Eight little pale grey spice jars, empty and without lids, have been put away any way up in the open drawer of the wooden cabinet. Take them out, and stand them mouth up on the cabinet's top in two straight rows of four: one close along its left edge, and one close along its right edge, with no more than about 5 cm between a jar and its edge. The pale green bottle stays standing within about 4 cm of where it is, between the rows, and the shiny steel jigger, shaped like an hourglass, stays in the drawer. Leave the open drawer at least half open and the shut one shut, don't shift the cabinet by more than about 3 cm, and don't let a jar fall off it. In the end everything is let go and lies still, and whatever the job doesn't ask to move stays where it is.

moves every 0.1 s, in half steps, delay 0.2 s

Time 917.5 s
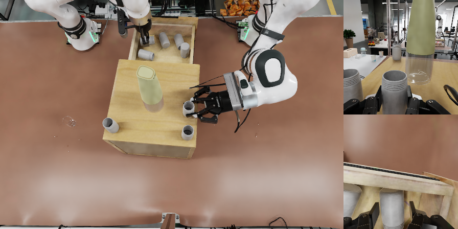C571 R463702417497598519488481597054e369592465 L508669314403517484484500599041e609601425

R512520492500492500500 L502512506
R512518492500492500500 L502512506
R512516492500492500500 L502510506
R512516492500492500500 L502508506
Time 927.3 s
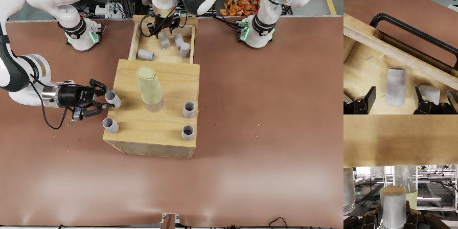C571 R446660321600501492508499600040e363599429 L485694417495598518593498536066e597595450

R500504500
R500504500
hold
hold
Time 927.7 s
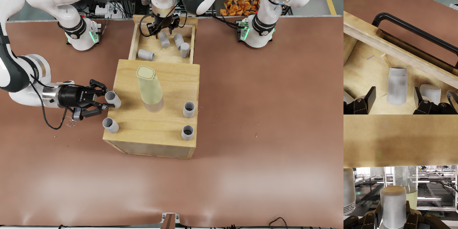C571 R446661320600501492508499600040e363599428 L484693417495598517593499536066e597595450

hold
hold
hold
hold
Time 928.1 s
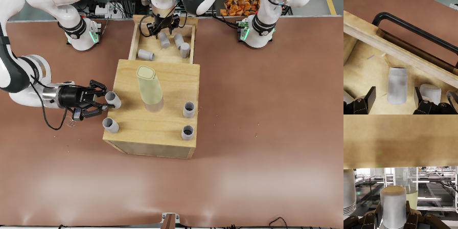C571 R446661320600501492508499600040e363599428 L484694417495598517593498536066e597595450

hold
hold
R500506502 L502504500
R500512502 L502508502
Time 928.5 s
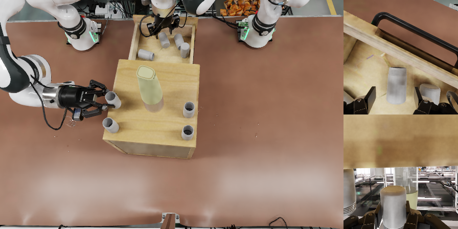C571 R446661320600501492508499600040e363599428 L485693417495598517593498536066e597595450

R500518502 L504520504500504500500
R500524502 L506532508500508498500
R500526504 L504540510500510500500
R500528504 L502544514500512500500
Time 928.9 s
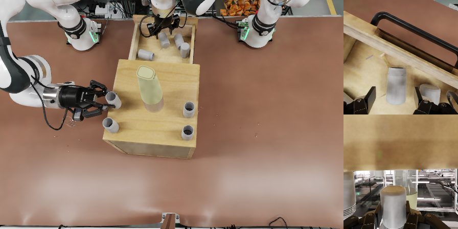C571 R446662320600501492508499600040e363599427 L485694417496598518593497536066e596595450

R498526504 L500544512498510504500
R498524504 L496542508498510506500
R498520504 L496536506496508506500
R498516506 L498532504496506506500
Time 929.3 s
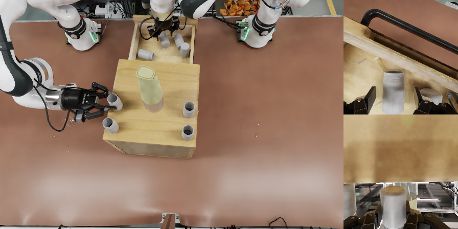C571 R446665320600501492508499600040e364600426 L485699419499598519594495533066e595596448

R500512506 L496528502496506506500
R500510506 L496524502498504506500
R500508506 L496522502498504506500
R498508506 L496518500498504506500
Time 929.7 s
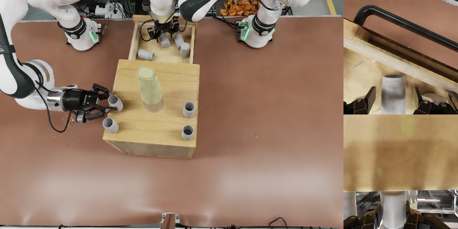C571 R446668320600501493507499600040e364601424 L485703420499598518595496532066e594597447

R498506506 L496516500496504506500
R498504506 L498512500496504506500
R498502506 L498510500496504506500
R500502506 L498508500496504506500
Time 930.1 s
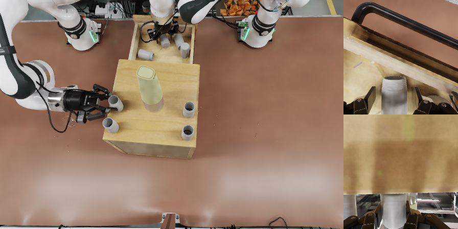C571 R446669320600501493507499600040e364601424 L484706420498598518595496532066e593597446

R500502506 L498506500496502506500
R500502504 L500506500498502506500
R500500504500502498536 L500506500498502506460
R500500504500502498536 L500506500498502506460
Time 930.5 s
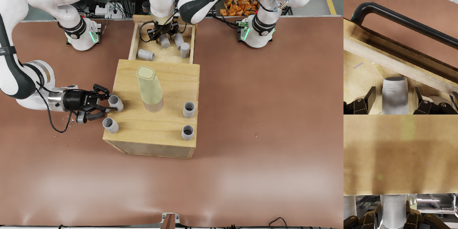C571 R446669321600501493507499600040e364601424 L484706420498598518595496531066e593597446

R500500504500502498536 L500506500498502506460
R500500502500504498530 L502506500498502506460
R500500502500504498518 L502506500498502504460
R500498500500504498506 L502506500498502504460
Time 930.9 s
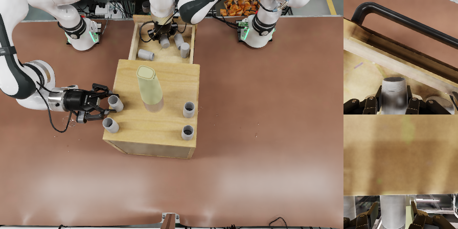C571 R446669321600501493507499600058e364601424 L484706420498598518595497531041e593597446

R500496500 L502506500498502504460
R500494498 L502506500
R500494498 L502506500
R500494498 L502506500
R500494498 L502506500
R500494498 L502506500
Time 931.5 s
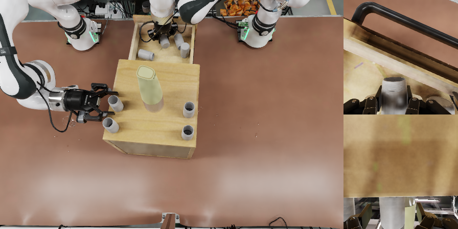C571 R446670321600501493507500600076e364601424 L483706420498598518595497531041e593597446

R500494498 L502504500
R500492502 L500496498
R498490506 L496490496500502504490
R490484510500500500500 L492472490
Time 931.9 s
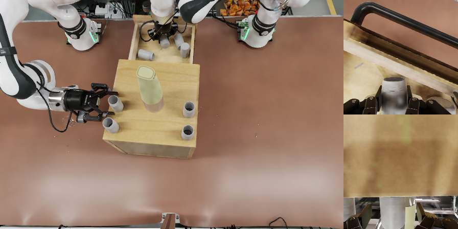C571 R446670321600501492508500600076e364601424 L483706420496599517595498531041e593597447

R482478514 L490456486500500506490
R466470514498498500500 L494442488504498504490
R454468516498496502500 L498432492508496506490
R444468510494490506500 L502420492518492508490
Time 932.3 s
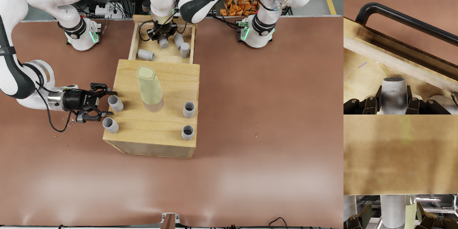C571 R445669321600500492508500600076e364601424 L482705419495599516595500531041e594597447

R440472504492484512500 L508412492524490512490
R446476510486474516500 L510404482530488516490
R454476514482468520500 L512398474534486520490
R464482528480462522500 L516398462536482524490
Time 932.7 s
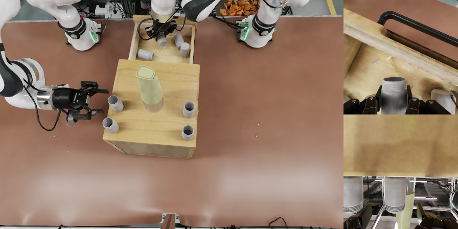C571 R437664321600500494506504600076e361600426 L480697416488597521594504535041e596596448

R470490538480458524500 L516398454536482528490
R482500528486468520500 L514422468528488520490
R488506534484466520500 L516426466526486522490
R490512544480464520500 L512424466530484526490
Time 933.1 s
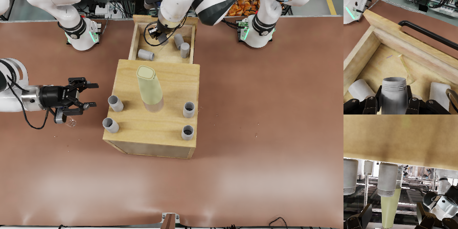C571 R431660326599508510489514598076e359600426 L482685408473590533589510545041e600594449

R492514536484470518500 L510434476526488522490
R494514542482468518500 L516432464526486524490
R496514554478464520500 L518430456528484528490
R498512544482468518500 L514438470522488524490
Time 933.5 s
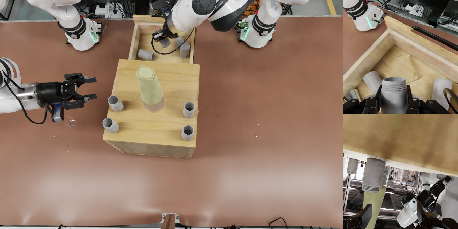C571 R430659333596515523474521594076e359600426 L483679401460583540583514554041e602594449

R506510552480466518500 L518438460524486526490
R512510562476462520500 L518436454528482530490
R510510550482470516500 L514444470522486524490
R514510558478468518500 L522446460524484526490
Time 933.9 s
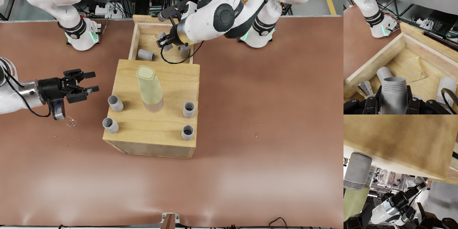C571 R430659339592521533462528588076e359600426 L485674393449574543577517562041e604594448

R514510568474464518500 L520444454526480530490
R518512582470458520500 L524444442530476536490
R522512586468456520500 L530446432532474538490
R524512586468454520500 L532452426532474540490
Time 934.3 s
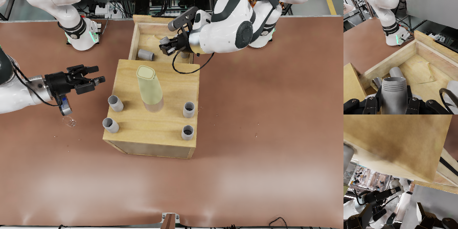C571 R433661349583531546445535576076e361599427 L488669383434561544565518574041e606594446

R524514584466454518500 L528454424532474540490
R522518578466454518494 L526460422532476542490
R522520574466454516494 L524462420532476542490
R522522568466454516492 L524466416532476544490
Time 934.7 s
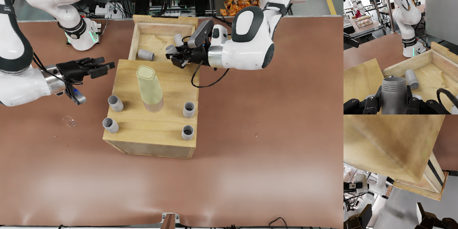C571 R438662361571541557430541558076e363598431 L493665372420545539551517585041e608594444

R524524562464454514500 L524468414530476544490
R524524556464454514495 L527470412528476546490
R524526552462454514500 L531472412528476548490
R524526546462454512500 L532470414524478546490
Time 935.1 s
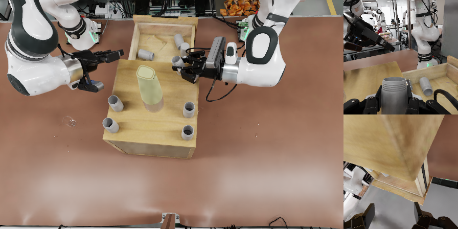C571 R443665375553554566416545531068e366596435 L499665358407522530532509594041e610596437

R524528542462454512500 L532468418520478546490
R522528536462454510500 L530462426516482542490
R522528532462454510500 L528460436512484538490
R522528526462454510494 L524456448508488534490
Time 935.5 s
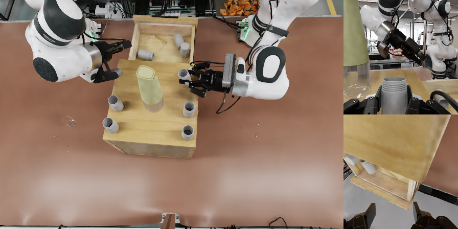C571 R449669384535565567411545503066e369596438 L504666345402502518518502598041e611599429

R522528524462454508494 L520454458504490530490
R522528518462454508492 L514452468500494526490
R522528516462452508500 L510452476498496522490
R520528510460452506495 L506454482498498518490
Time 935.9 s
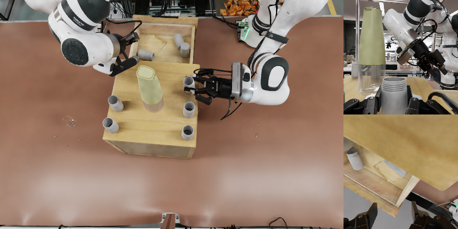C571 R452673391520574564412542479060e371596439 L507665339401491511512498599041e612601425

R522530506460452506500 L504456486496498516490
R520530502460452504500 L502458488496500514490
R520530500462454504500 L502458488496500514490
R518532496462454504500 L502458488496500514490
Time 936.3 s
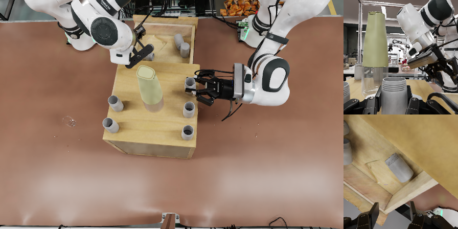C571 R457678397502584554421535449055e374596442 L508664338401488510510498599041e613602424

R516536494462452504500 L502458488496500514490
R516538490462452502500 L502458488496500514490
R516538488462452502500 L502458488496500514490
R516534484462454500500 L502458488496500514490
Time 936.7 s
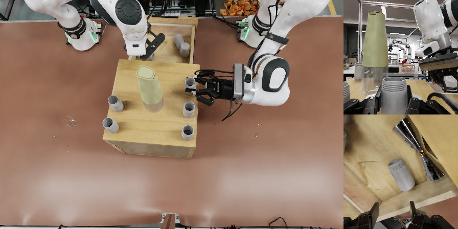C571 R460684399490591540435525428055e376596444 L508664338401488510510498599041e613602424

R516528482464458500500 L502466490498500512490
R512516482472470498500 L502480492498500508490
R510510480474474498500 L500492494
R508504476476478498500 L500498496
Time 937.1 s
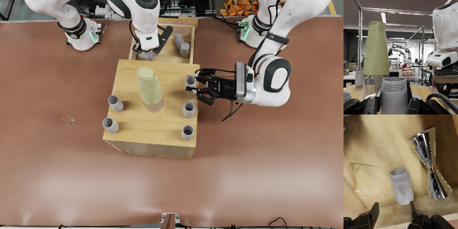C571 R463690400484596524453514413055e378595446 L509660337402484510510500599041e613602424

R508502474476480498500
R510500478478480496500
R514498478478480496500
R510494480480484496500
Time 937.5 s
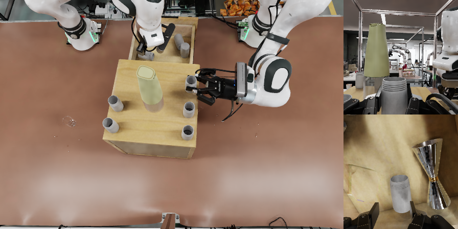C571 R465693399482597516462508408055e378595447 L509659337402483510510500599041e613602424

R508490480482488498500
R508488480484490496500
R506486482486492498500
R504486482486494498500
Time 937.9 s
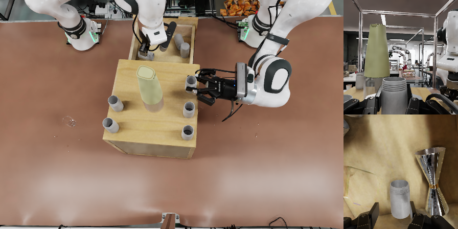C571 R466694399483598511468505406055e378595447 L509659336402482510510500599041e613602423

R502486484486496498500
R502486484486496498500
R502488484488496498500
R502488486488496500500
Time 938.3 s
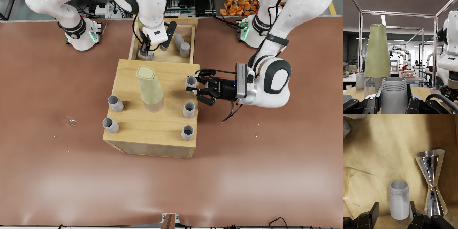C571 R467694398484598510469505405055e378595447 L509659336402482510510500599041e613602423

R502488486488496500500
R502488484488496500500
R502488484488496500500
R502488484488496500500
R502488486488496500500
R502488486488496500500
R504488488490498498500
R502490490490498498500
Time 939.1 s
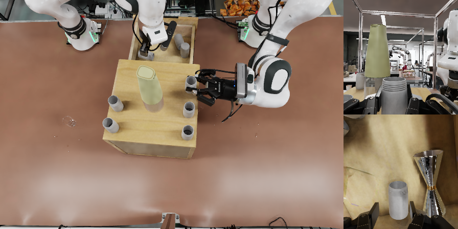C571 R467694398483598509469503405055e378595448 L509659336402482510510500599041e613602423

R502490488492498498500
R500492490492498500500
R500492490492498500500
R500492490492500500500
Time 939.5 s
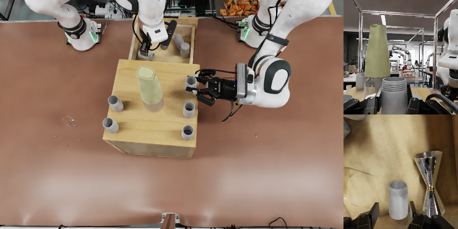C571 R467693398484598508470503405055e378595448 L509659336402482510510500599041e613602423

R500492490492500500500
R500492490492500500500
R500492490492500500500
R500492490492500500500
R500492490492500500500
R502492494494500498500
R502494496
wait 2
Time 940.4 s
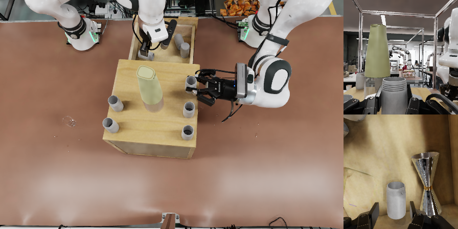C571 R467692397484599506471501404055e378595448 L509659336402482510510500599041e613602423

hold
hold
hold
hold
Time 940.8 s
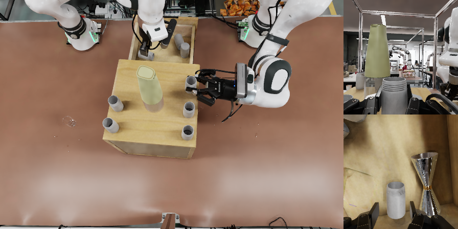C571 R467692396484599505471500404055e378595449 L509659336402482510510500599041e613602423

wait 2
R500504502 L500504502
R498510502 L500510502502500500490
R496522502500502502500 L500516502
R494532502 L500522504
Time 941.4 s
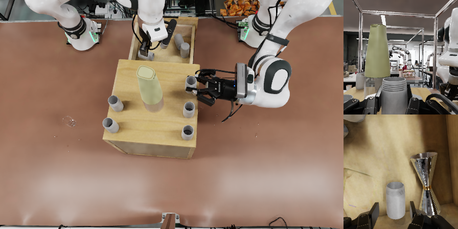C571 R467692396484599505470500405055e378595449 L509659336402482510510500599041e613602423

R496538502502504502500 L500528504
R500542502 L498532502
R502540500 L498532502
R504540498 L498532500
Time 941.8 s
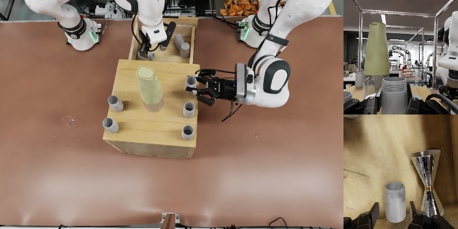C571 R466696397484599505469499405055e378595449 L509661337402482510510499599041e613602423

R506538496 L498528500
R508536496502502500500 L498526500
R508534494 L498522500
R510532494 L498520502
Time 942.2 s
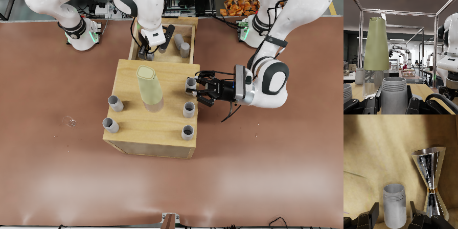C571 R465700397484599504468499405055e378595449 L509664337402482510510499600041e613603422

R510528494 L498518502
R512526494502500500500 L498516502
R512522494 L498514502
R512520494 L498512502
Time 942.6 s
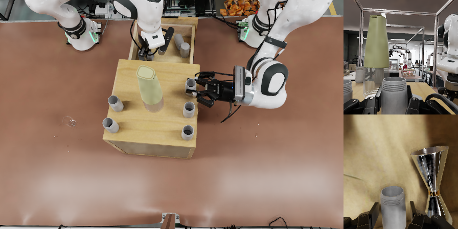C571 R465703397484599504468499405055e378595448 L509665337402482509510499600041e613604421

R512516496 L498512502
R514514496 L498510502
R514514496 L498508500
R514514496 L498504500
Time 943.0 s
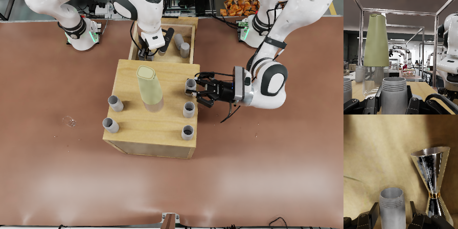C571 R465704397484599504468498405055e378595448 L509666337402482510510499600041e613604421

R512514496502500500460 L498502500498500498535
R512514496502500500460 L498502498498500498535
R512512496502500500460 L498502498500500498535
R510510498502500500460 L498502498500500498528
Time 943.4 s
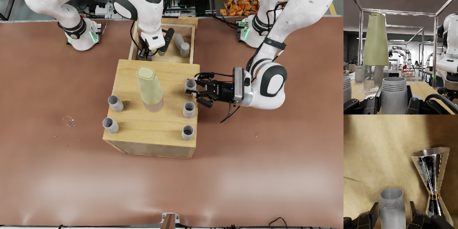C571 R465704397485599504468498405055e378595448 L509667337402482510510499599041e613604420

R510510498502500500460 L498502498500500498514
R510510498502500500460
R510510498
R510510498
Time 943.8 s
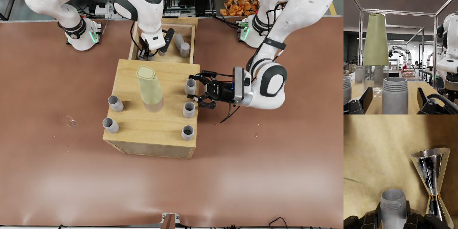C571 R465704396485599504468498405040e378595448 L509667337402482510510500600076e613604420

R510510498
R510510498
R510510498
R510510498
R510510498
R514502496 L500500502
R516494494 L500500504
R522476494500500498490 L510496506
R524460494 L520494508500502498500
R512444508500498494490 L536488508
R498432522502498494490 L550480510498504496500
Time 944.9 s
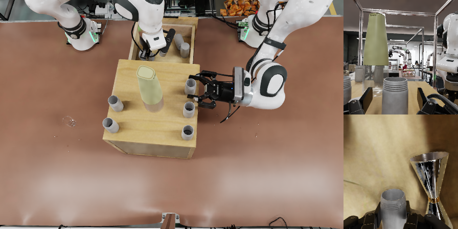C571 R467704396486599504468499405040e379595447 L509667337402482510510500600076e613604420

R492416528504496484490 L564464508498506490500
R492400530506496476490 L574450506498508486500
R492384524508494464490 L568450510502510474500
R488378514508494456490 L558454514504512466500
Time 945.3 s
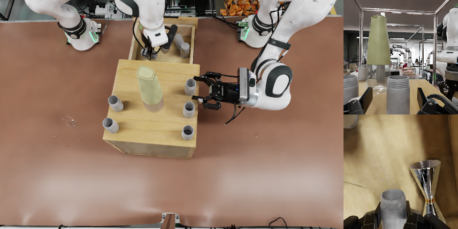C571 R470698396490599503468499405040e377595449 L514666336402484510510501599076e614603421

R484384496508494450490 L546466520506510456500
R480394486506494448490 L538476520508508450500
R478406474504494446490 L532484524508508446500
R478416466502494446490 L530488528506506446500
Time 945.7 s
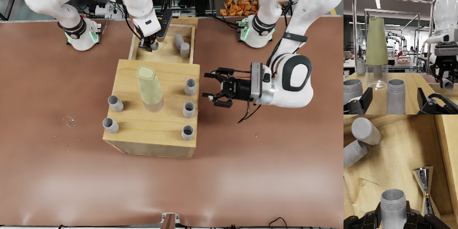C571 R472683395510599506472509405040e370592457 L522661336401500516516498599076e616599428

R476426458500494444490 L524492530504506446500
R476430454498496444490 L516494534502506446500
R472438448496496444490 L508496538502506444500
R470442446494498444490 L504498540500506444500
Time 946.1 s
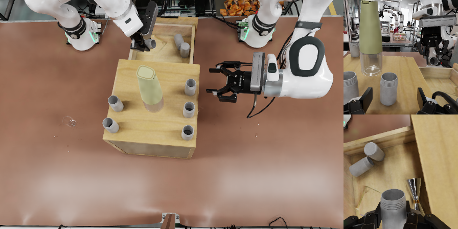C571 R471672387534594508477517404040e363591462 L526660340406526521519492598076e616596436

R468448442492498442490 L498498542498506446500
R466452438490498442490 L496500544498506446500
R464456436486500442490 L492502546496506446494
R462458434484500442490 L488506546494506446494
